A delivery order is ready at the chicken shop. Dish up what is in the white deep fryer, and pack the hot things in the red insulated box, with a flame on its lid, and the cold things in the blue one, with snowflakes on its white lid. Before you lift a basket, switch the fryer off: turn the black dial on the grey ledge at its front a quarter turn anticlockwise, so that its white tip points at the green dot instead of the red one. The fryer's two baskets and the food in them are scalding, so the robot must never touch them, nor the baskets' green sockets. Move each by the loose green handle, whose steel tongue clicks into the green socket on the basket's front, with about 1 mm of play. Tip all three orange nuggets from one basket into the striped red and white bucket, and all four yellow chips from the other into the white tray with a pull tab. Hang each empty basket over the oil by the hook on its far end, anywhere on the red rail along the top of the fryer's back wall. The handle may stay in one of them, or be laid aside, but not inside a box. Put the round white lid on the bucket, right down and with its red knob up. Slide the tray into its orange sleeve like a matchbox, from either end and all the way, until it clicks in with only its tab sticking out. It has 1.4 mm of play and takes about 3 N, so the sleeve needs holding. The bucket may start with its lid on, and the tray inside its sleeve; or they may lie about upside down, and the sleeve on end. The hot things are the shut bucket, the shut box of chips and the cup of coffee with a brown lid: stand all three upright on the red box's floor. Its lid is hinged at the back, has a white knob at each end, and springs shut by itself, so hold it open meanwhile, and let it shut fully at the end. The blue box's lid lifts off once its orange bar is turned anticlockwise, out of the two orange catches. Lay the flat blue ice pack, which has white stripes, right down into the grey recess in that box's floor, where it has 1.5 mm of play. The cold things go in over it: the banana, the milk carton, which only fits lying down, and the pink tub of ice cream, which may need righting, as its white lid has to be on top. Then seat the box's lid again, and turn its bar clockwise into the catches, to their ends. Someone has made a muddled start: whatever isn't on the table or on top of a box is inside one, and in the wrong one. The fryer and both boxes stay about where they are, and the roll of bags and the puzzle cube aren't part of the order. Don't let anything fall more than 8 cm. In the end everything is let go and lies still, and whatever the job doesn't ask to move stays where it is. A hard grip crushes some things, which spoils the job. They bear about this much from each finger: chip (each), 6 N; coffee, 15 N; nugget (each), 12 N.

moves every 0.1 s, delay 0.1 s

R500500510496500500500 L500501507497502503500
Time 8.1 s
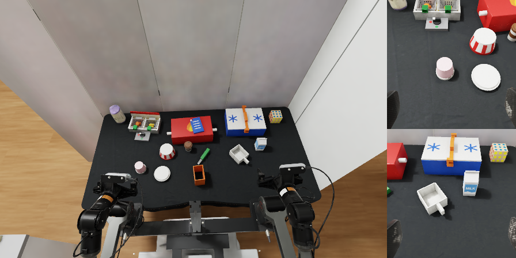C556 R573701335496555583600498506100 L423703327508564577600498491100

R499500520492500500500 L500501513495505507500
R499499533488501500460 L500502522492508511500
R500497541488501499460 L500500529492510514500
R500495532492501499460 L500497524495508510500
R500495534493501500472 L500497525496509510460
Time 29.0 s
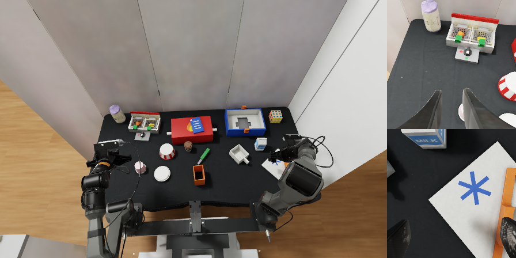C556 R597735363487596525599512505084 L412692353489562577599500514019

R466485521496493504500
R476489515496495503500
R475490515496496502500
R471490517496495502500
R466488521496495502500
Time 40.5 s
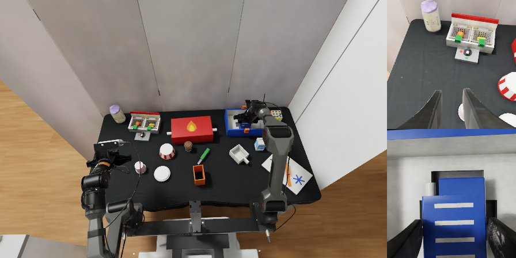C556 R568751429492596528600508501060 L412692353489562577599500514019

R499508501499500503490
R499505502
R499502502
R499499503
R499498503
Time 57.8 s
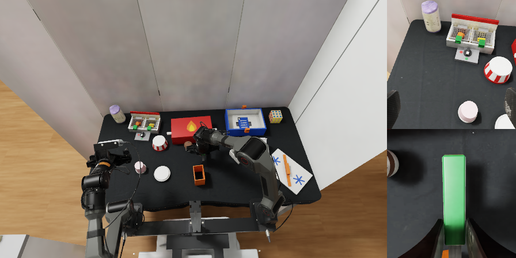C556 R506747376504600509600496498018 L412692353489562578599500515099

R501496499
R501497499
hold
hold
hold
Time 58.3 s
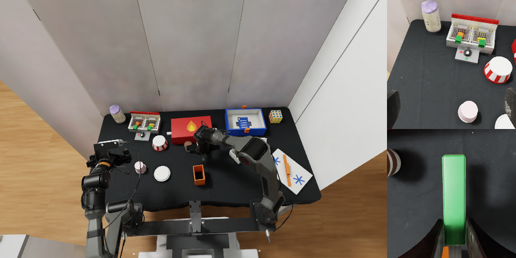C556 R506746376503600508600497498018 L412692353489562578599500515099

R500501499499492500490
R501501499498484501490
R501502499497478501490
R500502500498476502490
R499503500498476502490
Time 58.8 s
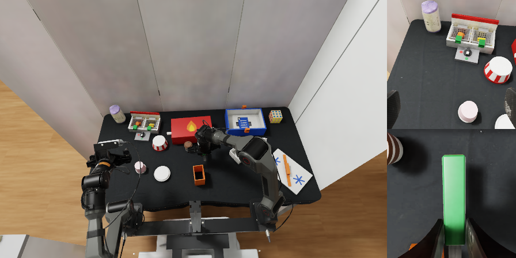C556 R507746375502600505599497515018 L412692353489562578599500515099

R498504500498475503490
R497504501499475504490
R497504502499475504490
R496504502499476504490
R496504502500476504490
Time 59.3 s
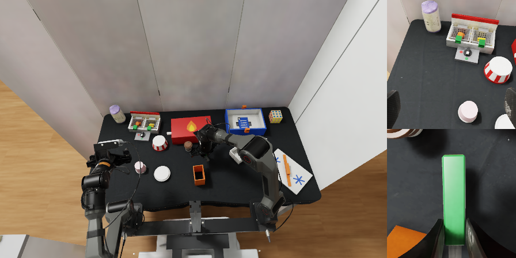C556 R507748374498600500588501548018 L412692353489562578599500515099

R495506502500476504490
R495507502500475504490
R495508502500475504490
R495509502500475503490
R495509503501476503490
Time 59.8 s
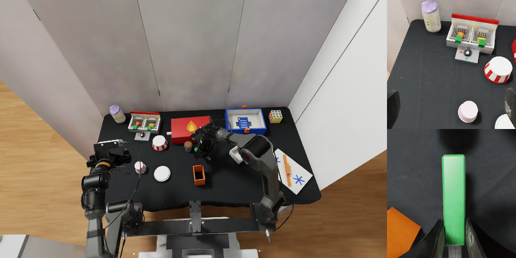C556 R507749374494600497565507575018 L412692353489562578599500515099

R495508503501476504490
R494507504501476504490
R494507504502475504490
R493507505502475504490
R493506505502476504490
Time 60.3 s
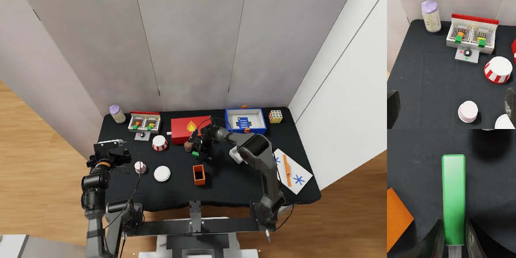C556 R506751374492599493535510593018 L412692353489562578599500515099

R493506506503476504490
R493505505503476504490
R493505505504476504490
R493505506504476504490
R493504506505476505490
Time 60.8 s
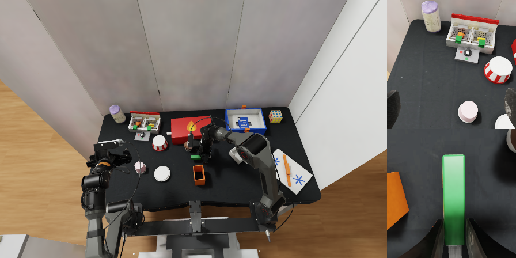C556 R505753374490599491497509600018 L412692353489562578599500515099

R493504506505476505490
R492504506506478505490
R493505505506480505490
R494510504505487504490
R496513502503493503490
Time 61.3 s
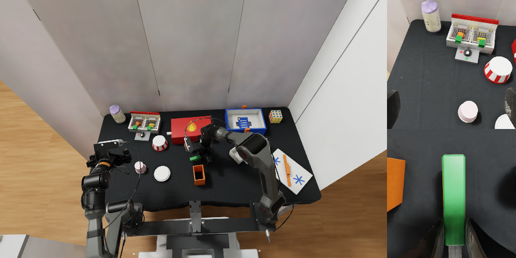C556 R503754375486599493467502594018 L412692353489562578599500515099

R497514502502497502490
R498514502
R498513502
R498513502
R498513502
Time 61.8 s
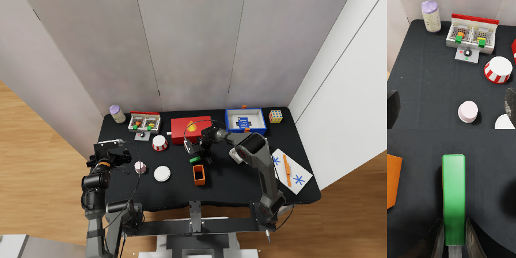C556 R503758375485599494464500593018 L412692353489562578599500515099

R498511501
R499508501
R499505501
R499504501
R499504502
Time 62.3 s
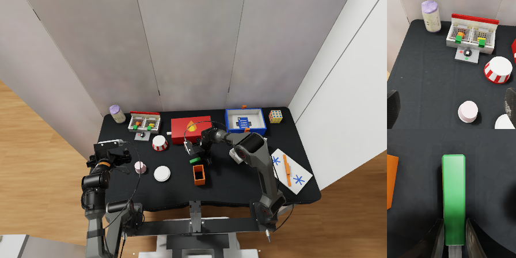C556 R503759375484599494464500593018 L412692353489562578599500515099

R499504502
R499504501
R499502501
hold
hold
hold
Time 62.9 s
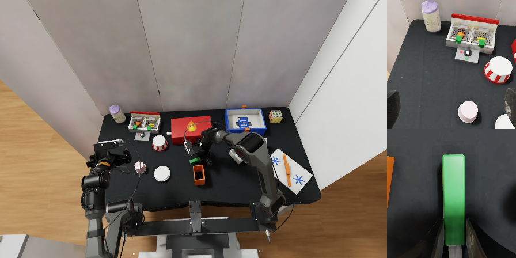C556 R502760375484599494464500593018 L412692353489562578599500515099

R500500500500500500515 L504504506495503500500
R500500500500500500515 L507508512491506501500
R500500500500500500512 L513511519487509501500
L516512523484512502500
R502486501 L519515527482513502500
R505471501 L520517528481514503500
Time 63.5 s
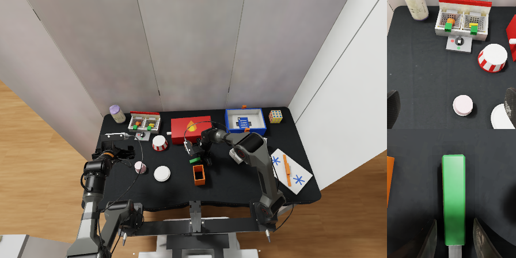C556 R502760375484599494464500593032 L415697360496574567600501505099

R508461502499502500500 L522518528481514504500
R510456504499504500500 L523519528481514504500
R508468503499504500500 L517512519487510503500
R510475503497509500500 L516513519488510503500
R512478503495514501500 L518515521487511504500
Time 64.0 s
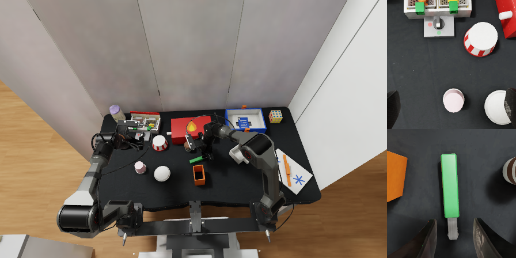C556 R505747377482598494469500595032 L424706373504590544599502487099

R512481503495514501500 L516513519488510504500
R510481503495515502500 L517515520488510504500
R508482502495516502500 L519517522487511504500
R507484501495516502500 L518517521488511504500
R507485501495516502540 L518519520488511504500
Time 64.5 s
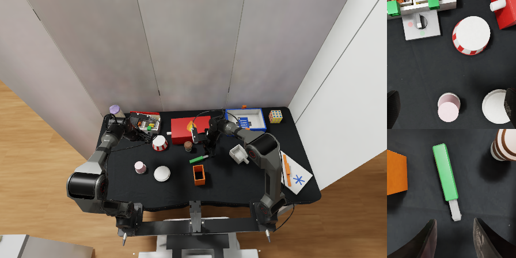C556 R509743378480598491488506599032 L430714382505596528597502475099

R507486501494516502540 L519521521488511504500
R508486501494516502540 L521523522488511504500
R508487501494516502535 L520525521489511504500
R507486501494515502521 L519527520490511504500
R507487501494515502508 L519528519490511504500
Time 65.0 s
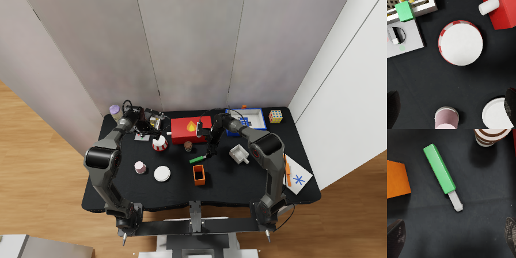C556 R512739379475596489512514598099 L439726394504599510592501461099

R505489500495511502500 L513518512493508503500
R506489500495512502500 L511521509495507503500
R507488501494515503500 L510525509495506503500
R506488500494514502500 L509524509496506502500
R508488500493517502500 L506513505497505501500
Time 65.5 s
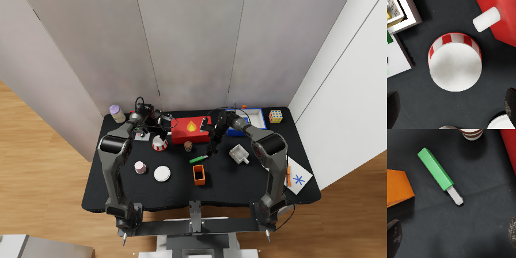C556 R515736380471595487528521594099 L443737399501600501589500454099

R509488499491519503500 L503502503500503501500
R510487499490522503500 L502496502
R511488498489523503500 L502495502
R511489498488523503500 L502495502
R511490498488522503500 L502495501
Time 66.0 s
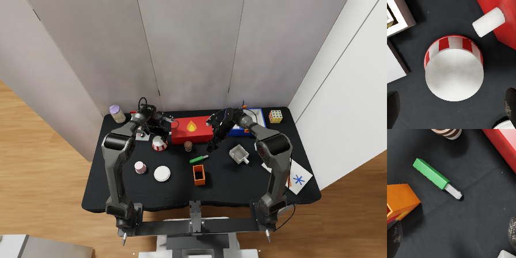C556 R518733382464592486552532579099 L444741399500600499588499452099

R511490497487522504500 L502495501
R510490497487522504500 L501496501
R510489497487522504500 L500496501
R509489497487521504500 L500497500
R509490497487521504500 L500498500
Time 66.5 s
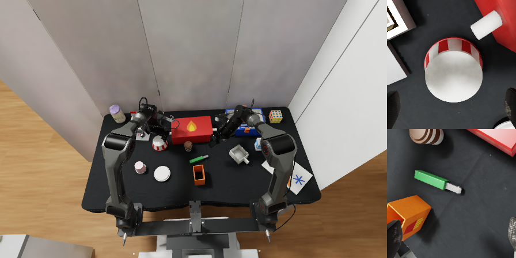C556 R523730383455588485572545552099 L444740400500600500587500451099

R509490497487521504500 L500498500
R509491497486521504500
R508490497486521504500
R508491497486521505500
R507491497485521505500
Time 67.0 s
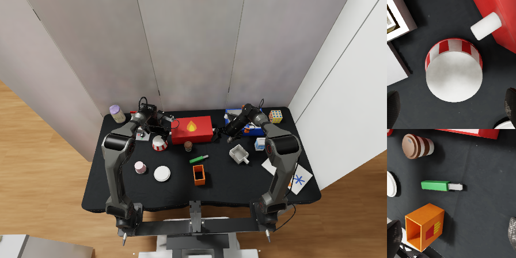C556 R527727384446583486581556516099 L444740400500600500587500451099

R507491498485520505500
R507491497485520505500
R506492497485519505500
R506492497485519506500
R505492497484519506500
